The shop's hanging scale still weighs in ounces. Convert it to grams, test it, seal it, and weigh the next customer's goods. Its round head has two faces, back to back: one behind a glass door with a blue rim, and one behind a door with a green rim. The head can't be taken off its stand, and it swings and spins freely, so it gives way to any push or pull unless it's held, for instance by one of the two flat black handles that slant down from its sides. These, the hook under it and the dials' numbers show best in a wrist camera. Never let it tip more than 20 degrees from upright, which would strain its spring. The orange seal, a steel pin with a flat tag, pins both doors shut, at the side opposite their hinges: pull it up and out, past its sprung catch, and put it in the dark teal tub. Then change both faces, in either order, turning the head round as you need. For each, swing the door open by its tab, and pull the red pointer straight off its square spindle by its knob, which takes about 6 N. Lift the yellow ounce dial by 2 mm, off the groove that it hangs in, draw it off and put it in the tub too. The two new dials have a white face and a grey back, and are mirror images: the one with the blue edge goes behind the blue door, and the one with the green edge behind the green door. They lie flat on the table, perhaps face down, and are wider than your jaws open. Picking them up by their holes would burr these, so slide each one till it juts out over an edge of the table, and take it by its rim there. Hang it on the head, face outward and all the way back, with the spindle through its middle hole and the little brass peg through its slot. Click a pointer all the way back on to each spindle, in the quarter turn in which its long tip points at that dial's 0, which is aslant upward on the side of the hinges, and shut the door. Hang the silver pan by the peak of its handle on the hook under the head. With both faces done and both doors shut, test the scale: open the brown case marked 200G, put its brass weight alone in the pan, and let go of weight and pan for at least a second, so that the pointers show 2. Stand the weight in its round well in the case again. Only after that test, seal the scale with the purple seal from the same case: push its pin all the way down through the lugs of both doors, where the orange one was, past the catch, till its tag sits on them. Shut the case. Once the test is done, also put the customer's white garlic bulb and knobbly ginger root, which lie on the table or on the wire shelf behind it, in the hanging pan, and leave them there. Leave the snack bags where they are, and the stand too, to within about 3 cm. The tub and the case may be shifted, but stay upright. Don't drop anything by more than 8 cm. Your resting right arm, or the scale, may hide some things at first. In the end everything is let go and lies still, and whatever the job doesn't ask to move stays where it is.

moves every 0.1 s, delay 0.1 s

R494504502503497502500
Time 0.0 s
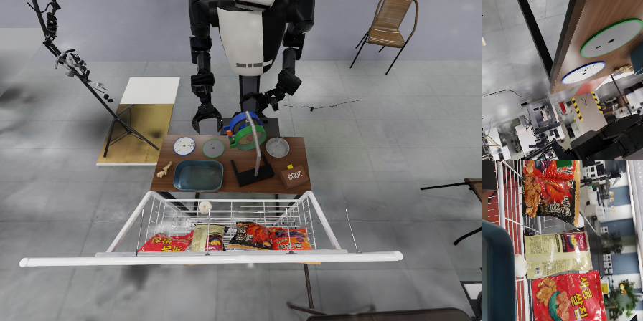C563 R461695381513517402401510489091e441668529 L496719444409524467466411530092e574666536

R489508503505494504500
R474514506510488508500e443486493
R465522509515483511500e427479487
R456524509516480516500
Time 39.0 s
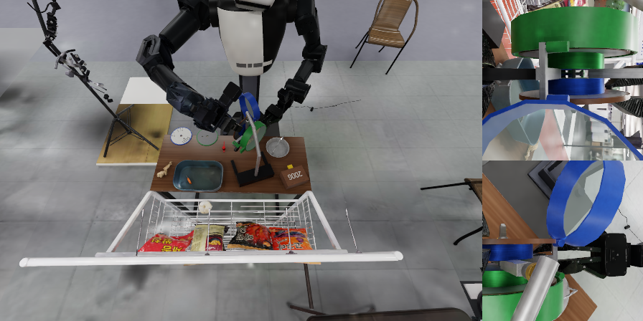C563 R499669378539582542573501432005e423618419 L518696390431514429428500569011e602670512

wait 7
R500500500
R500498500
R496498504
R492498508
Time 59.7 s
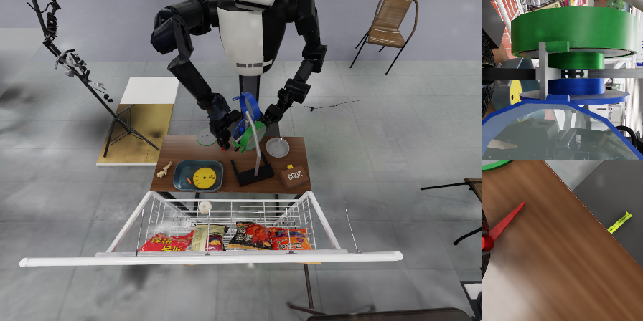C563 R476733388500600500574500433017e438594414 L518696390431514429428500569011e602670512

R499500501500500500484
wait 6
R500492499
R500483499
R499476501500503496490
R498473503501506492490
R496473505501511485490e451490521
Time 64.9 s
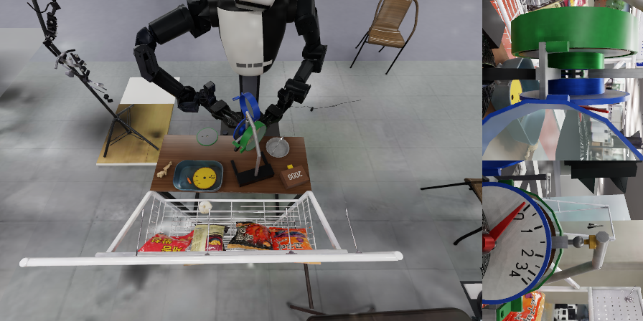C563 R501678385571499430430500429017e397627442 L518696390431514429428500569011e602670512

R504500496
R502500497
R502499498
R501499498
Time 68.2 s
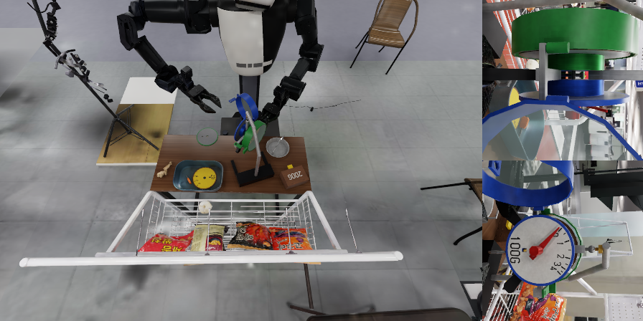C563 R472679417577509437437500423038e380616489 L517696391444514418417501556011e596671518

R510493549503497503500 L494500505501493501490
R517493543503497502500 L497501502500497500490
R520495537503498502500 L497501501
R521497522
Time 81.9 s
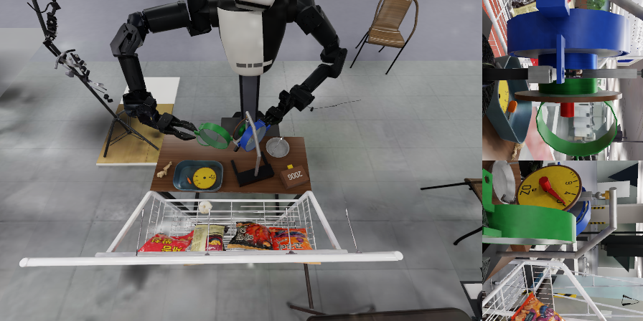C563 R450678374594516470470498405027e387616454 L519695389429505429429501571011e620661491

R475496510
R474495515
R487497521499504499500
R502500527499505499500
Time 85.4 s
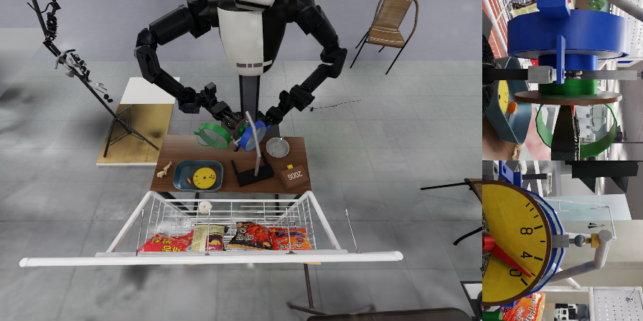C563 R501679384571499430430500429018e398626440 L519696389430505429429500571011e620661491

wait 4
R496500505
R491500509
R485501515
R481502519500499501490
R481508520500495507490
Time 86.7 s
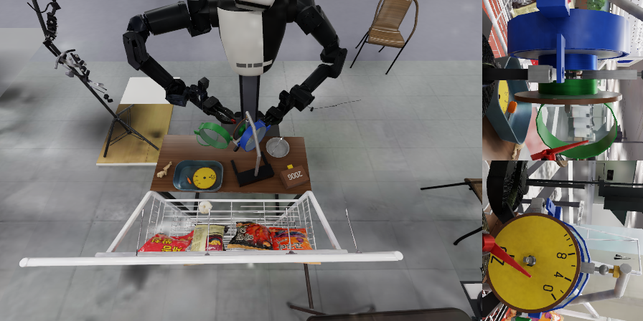C563 R491687399581519445447483417017e388616453 L519696389429505429429500571011e620661491

R493519510499483525490
R494519507498483525490
R496519507498483525490
R497521505498482525490e509475482
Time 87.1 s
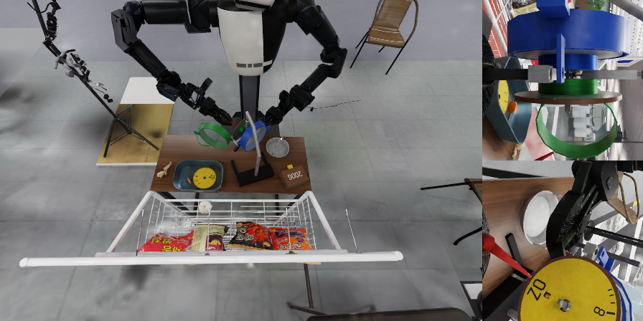C563 R488697403579550466480469407017e387604455 L519696389429505429429500571011e620661491

R498521505499482525490e517474471
R499521502499482525490
R500522502499481525490
R501523499499481525490
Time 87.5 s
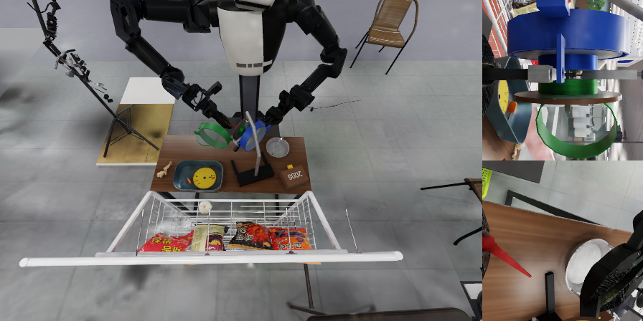C563 R487707405562577485518467407017e397593441 L519696389429505429429500571011e620661491

R502524499499481526490
R502525495499482526490
R503525494499482525490
R504524491499483523490
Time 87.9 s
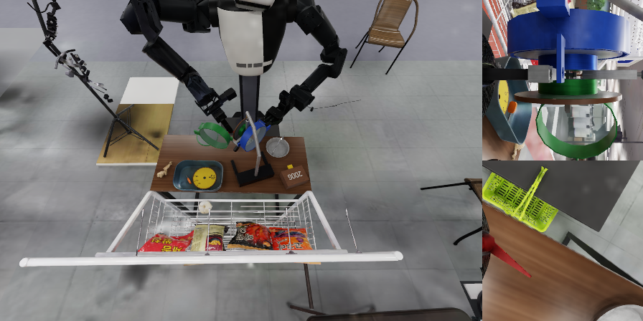C563 R487718404530595497553480417017e420586424 L519696389429505429429500571011e620661491

R505523490499484522490
R504521491499488517490
R504518493499491513490e530518488
R501518494500494509490e514522492
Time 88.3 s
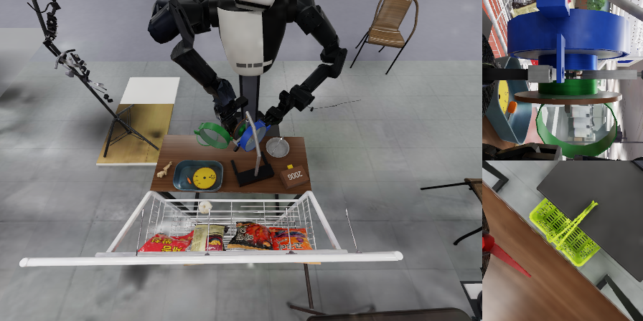C563 R487726401504600499571496429017e441588415 L519696389429505429429500571011e620661491

R505517498500497504490
R502515498
R501513499500499501490
R501507498500499501520e494513499
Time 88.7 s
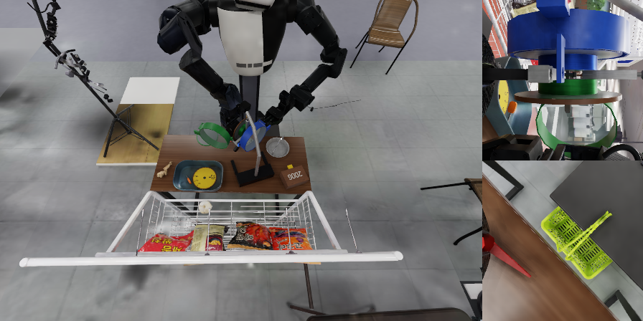C563 R488732401500600499573499431017e444594413 L519696389429505429429500571011e620661491

R500503499500500500520e492509500
R501501500500501499517
R501501501500500500508
hold
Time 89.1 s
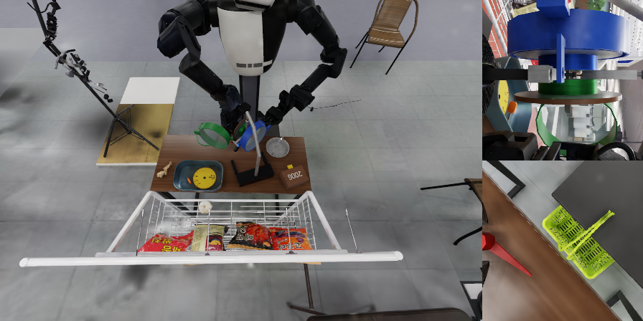C563 R488733400500600499573499432035e443597412 L519696389429505429429500571011e620661491

hold
hold
hold
hold
hold
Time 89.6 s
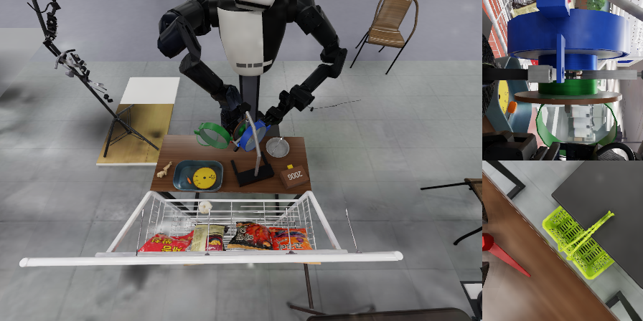C563 R488733401500600499573499432036e443596413 L519696389429505429429500571011e620661491

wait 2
R500492500
R500484500
R500469499
R499458499e478475510
R499444496503500497500e466468517
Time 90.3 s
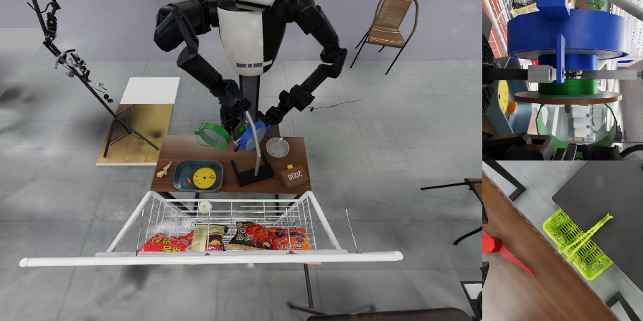C563 R488722401499600499573500432036e438589416 L519696389429505429429500571011e620661491

R499435496506501493500
R499430490505501492494
R498431492505500493494
R498431491505500493492
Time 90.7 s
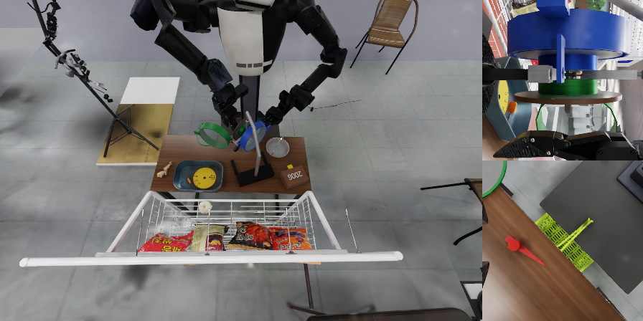C563 R487696400508599510573501432033e424577425 L519696389429505429429500571011e620661491

R497431489505501492494
R500436481507501491494
R504442475508501490500
R509456463509502488500
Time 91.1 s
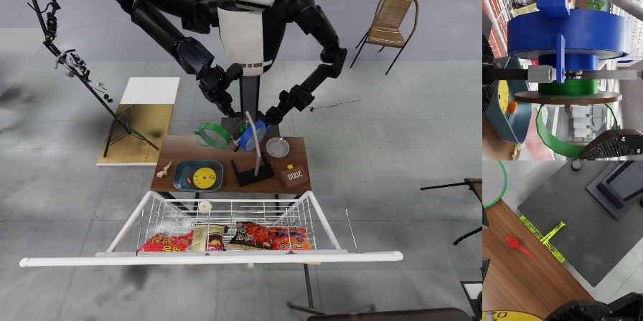C563 R487669395520595522573501431026e417574430 L519696389429505429429500571011e620661491

R512468456511502487500
R512483454512502488500
R514492455510502489500
R510500467507502492500
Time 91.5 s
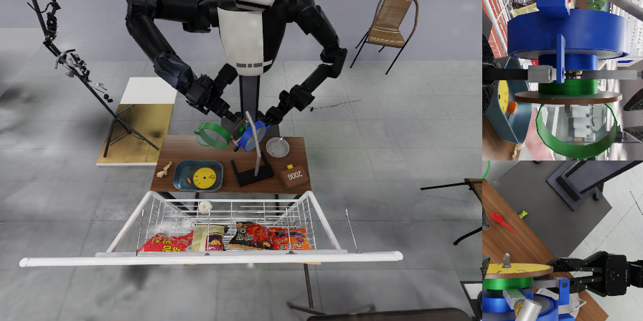C563 R493660379537585538572500431025e422583423 L519696389429505429429500571011e620661491

R505501478504501495500
R502500489
R501500496
hold
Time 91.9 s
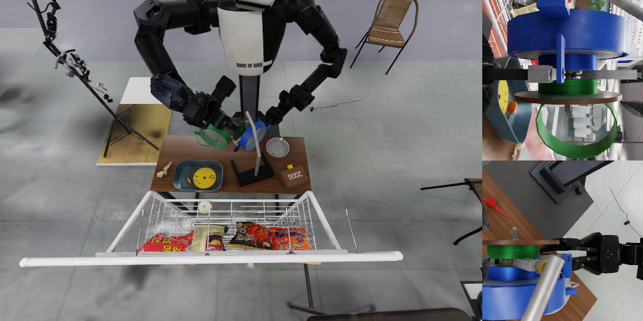C563 R494660374541582540571499430025e427590418 L519696389429505429429500571011e620661491

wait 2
R502505503499500500500
R505510506498501500500
R507516509499501500494
R508519511500500500494
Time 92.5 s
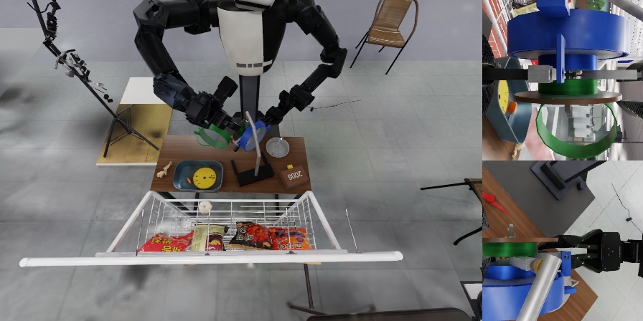C563 R497664375542583538570497429024e426590419 L519696389429505429429500571011e620661491

R506517509501500501493
R503513507501500501495
R502507503500500500481
R500504502500500500483
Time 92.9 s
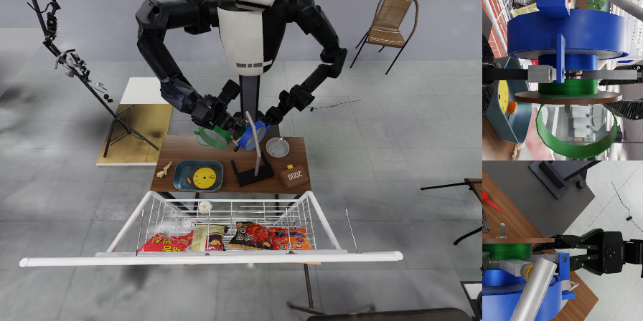C563 R499669378542582539570498429011e426590418 L519696389429505429429500571011e620661491

R499502500500500501489
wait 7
R499500500
R499499500
R495499504
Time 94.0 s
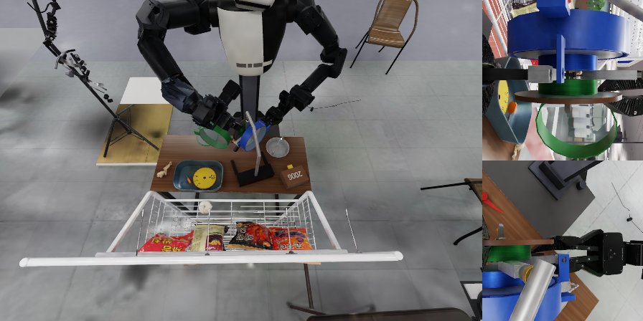C563 R499669378541583539570498429005e426590419 L519696389430505429429500571011e620661491

R492499508
R488500511
R487500512
R484496515499500499496
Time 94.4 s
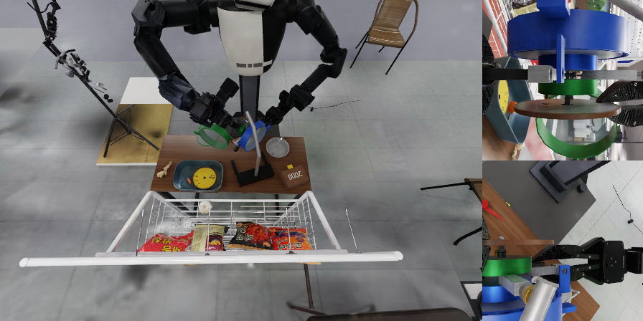C563 R495669382541583539570499429005e421588422 L519696389429505429429500571011e620661491

R482492518
R485480513497500498496
R490470507494500498496
R491453503491501496496
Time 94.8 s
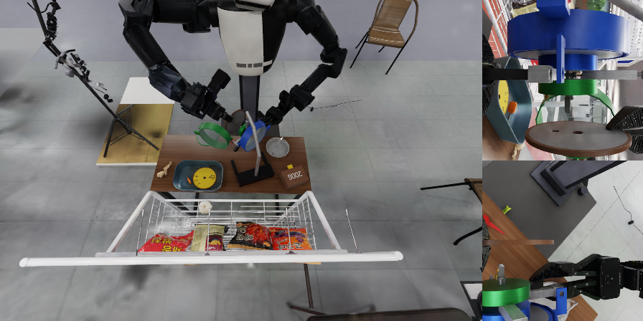C563 R489662387542584535570494429005e412584429 L519696389429505429429500571011e620661491

R491441502489501495496
R487436495487501495496
R484437490486500495496
R479450480486501495496
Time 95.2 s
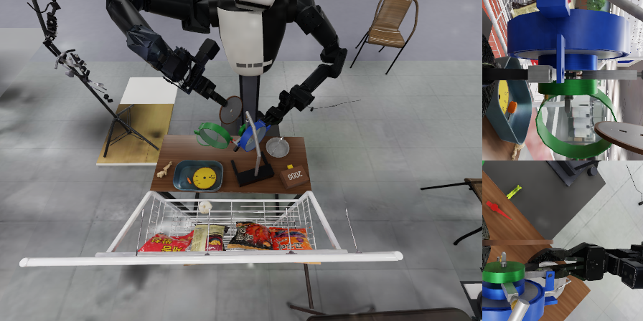C563 R483639385548585520568478430005e404578439 L519696389429505429429500571011e620661491

R477462472486501494496
R472478462487502495496
R469488455488502495496
R466504450488502494496
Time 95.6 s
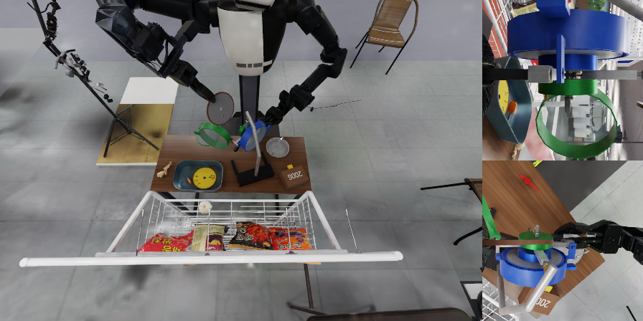C563 R473628371554584503566460436005e401579442 L519696389429505429429500571011e620661491

R464515447487502495496
R467530455487502495496
R470538462487502494496
R472551475488502495496
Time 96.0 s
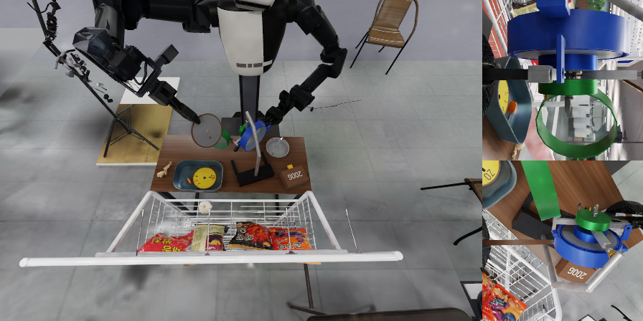C563 R460639352561578486561443445005e400588438 L519696389429505429429500571011e620661491

R475557482488503495496
R481561494489502495496
R485562499489501495496
R488563503490500495496
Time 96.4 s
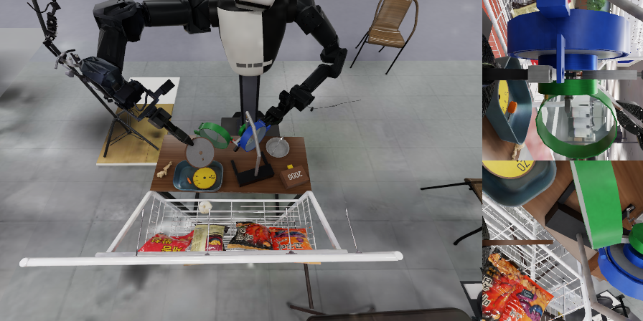C563 R452664347565570469555429456005e397599438 L519696389429505429429500571011e620661491

R489563504490501495496
R488564503491502495496
R489564503491501495496
R491562502494501497496
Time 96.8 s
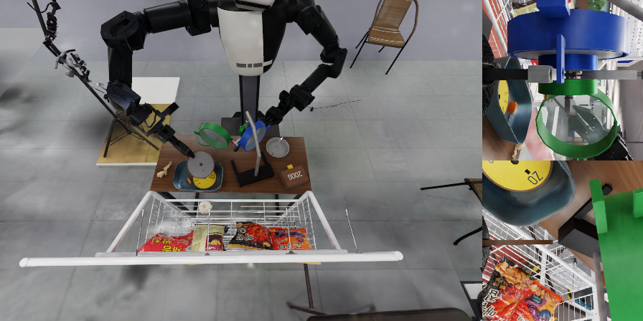C563 R447690347569559459550419468005e396610439 L519696389429505429429500571011e620661491

R494559502497501499496
R497547501
R497537501
R497523499
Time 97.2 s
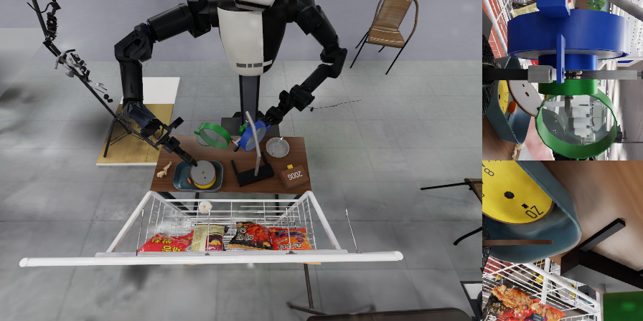C563 R447709348570557457548418470005e400619435 L519696389429505429429500571011e620661491

R497516500
R497507500500500500522
R498502500500500500522
R499500499500500500519
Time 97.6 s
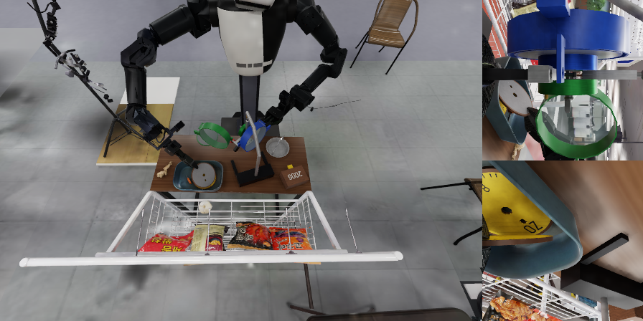C563 R446713348570557457549418470018e403622433 L519696389429505429429500571011e620661491

R499500500500500500508
hold
hold
hold
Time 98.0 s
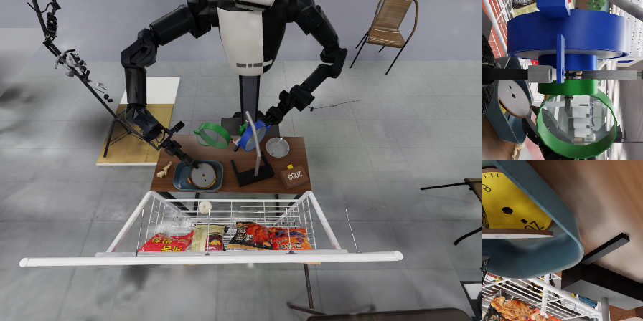C563 R446713348570557457549418470026e402622434 L519696389429505429429500571011e620661491

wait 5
R494494504
R488489507
R481481510
R481476514
R486479523499502500500
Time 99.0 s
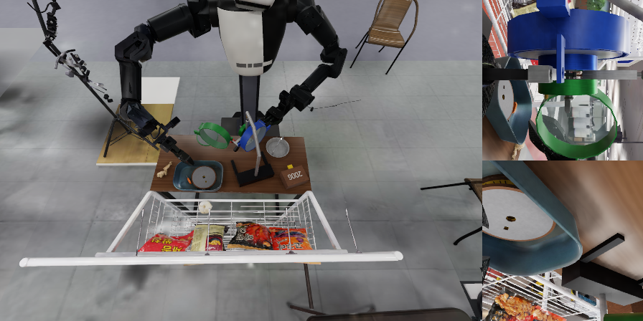C563 R439707352570557457549418470026e396618441 L519696389429505429429500571011e620661491

R494484532
R503489550499503498500
R507489560498505498500
R509492570498505497500
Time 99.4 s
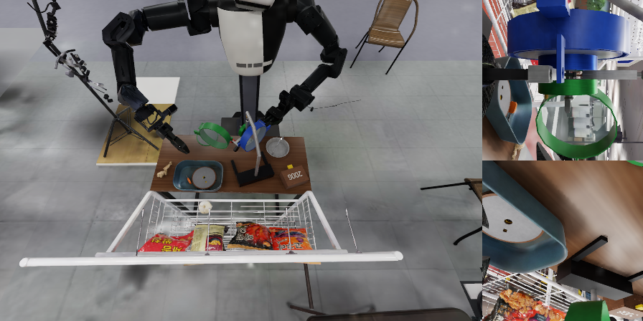C563 R435703371566557451547418468026e385613464 L519696389429505429429500571011e620661491

R511489568497504497500
R512495567496508497500
R514499566494513496500
R520510567493518494500
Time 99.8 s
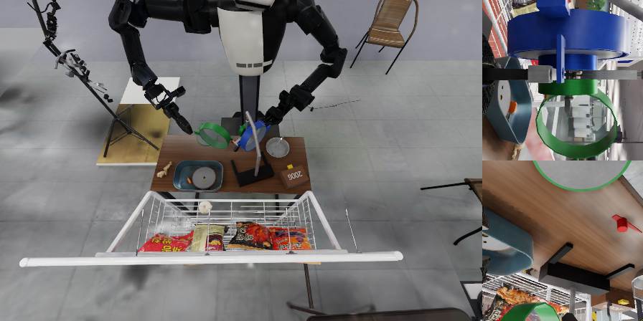C563 R438701398561551439540414469026e382615498 L519696389429505429429500571011e620661491

R523517563491523492500
R526525556491526491500e527524557
R525530548491527491500e536543552
R526530536489528491500
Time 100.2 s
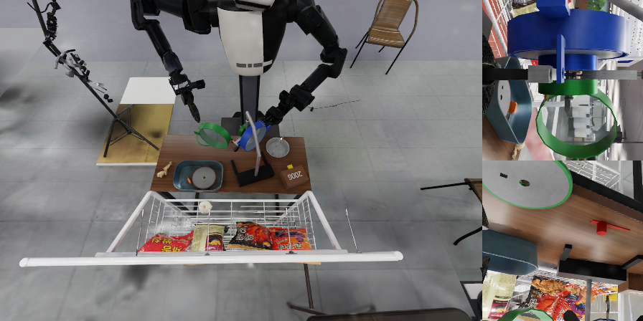C563 R445709420538534414521406473026e394623525 L519696389429505429429500571011e620661491

R526534533490529491500
R522532526492524492500
R517527520493520494500
R509519513496513497500
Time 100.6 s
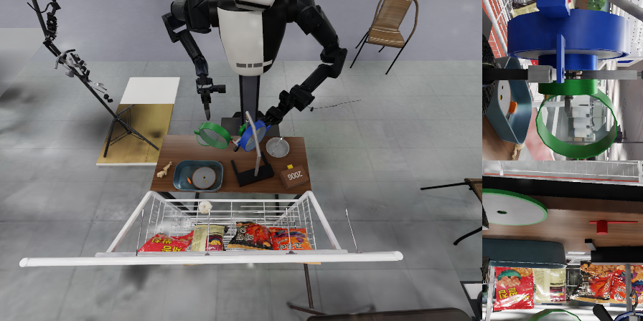C563 R453720431507517402502401483026e416643541 L519696389429505429429500571011e620661491

R507514509498508498500
R500507503499504500500
R501505502
R499502500
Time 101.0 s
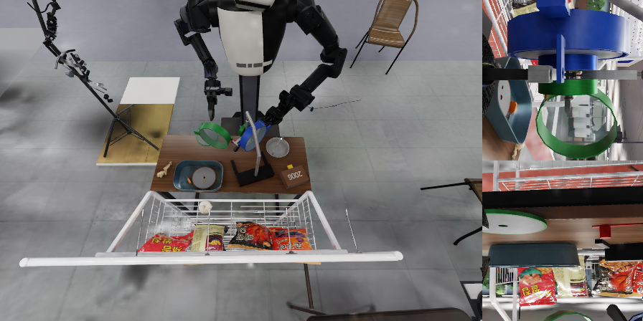C563 R455723433500515401499401485026e427649543 L519696389429505429429500571011e620661491

R499502500
R499502500
R499502500
R499502501
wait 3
R500508497497503501500
R500514494494507501500
R503522489491510500500
R503527485489512501500
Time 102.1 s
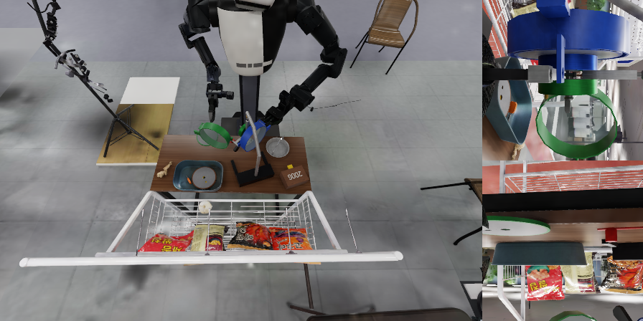C563 R455728431491507401499400493026e434656540 L519696389429505429429500571011e620661491

R502521478493509501500e521535470
R501512473497504500500e501524472
R502501474498500500495
R501500480500500500495
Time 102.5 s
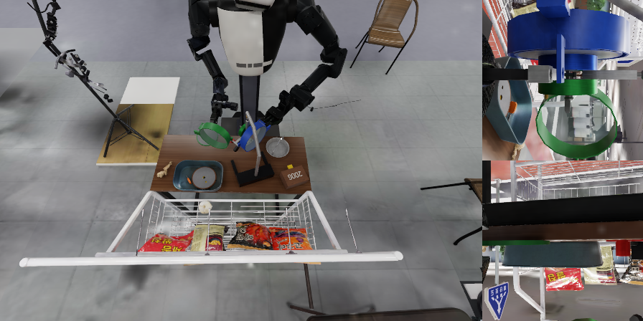C563 R456733421483500401500400500025e441667531 L519696389429505429429500571011e620661491

R500500490500500500476
R500498496499500500478e494502494
R500499499500500500486e494501496
hold
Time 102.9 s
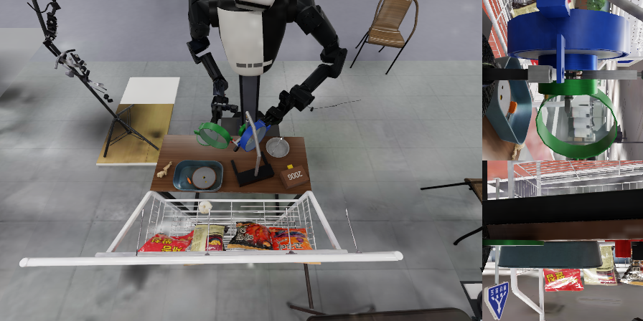C563 R455734419483500402500400500005e440668529 L519696389429505429429500571011e620661491

hold
hold
R499500500500496500496
R498500501500493500496
R493500503500486500496
